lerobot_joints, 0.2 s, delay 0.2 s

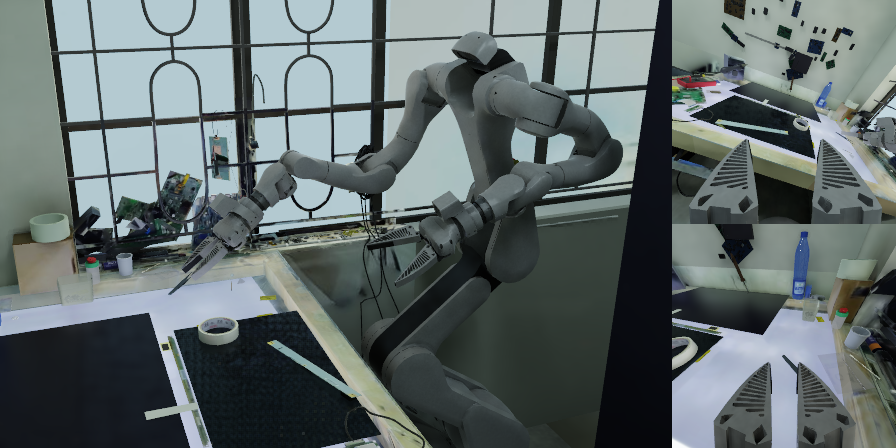R joints -52 -12 -12 -97 14 -58 3, 726 -131 50, 78 22 -59, 28 -96 0, 46. L joints 141 -17 -10 -166 -17 31 -11, 353 257 173, 92 -1 -38, 12 -94 32, 119. Camera 955 1633 814, -31 -89 -34, -94 33 0
{"right_j1.pos": -52.4, "right_j2.pos": -12.1, "right_j3.pos": -12.0, "right_j4.pos": -96.9, "right_j5.pos": 14.3, "right_j6.pos": -57.6, "right_j7.pos": 2.8, "right_grip.pos": 38, "left_j1.pos": 141.0, "left_j2.pos": -16.9, "left_j3.pos": -9.5, "left_j4.pos": -166.4, "left_j5.pos": -17.5, "left_j6.pos": 31.5, "left_j7.pos": -11.1, "left_grip.pos": 99}

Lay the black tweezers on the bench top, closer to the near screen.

{"right_j1.pos": -52.7, "right_j2.pos": -13.2, "right_j3.pos": -10.8, "right_j4.pos": -96.7, "right_j5.pos": 14.6, "right_j6.pos": -57.8, "right_j7.pos": 3.4, "right_grip.pos": 39, "left_j1.pos": 141.0, "left_j2.pos": -16.9, "left_j3.pos": -9.5, "left_j4.pos": -166.4, "left_j5.pos": -17.5, "left_j6.pos": 31.5, "left_j7.pos": -11.1, "left_grip.pos": 99}
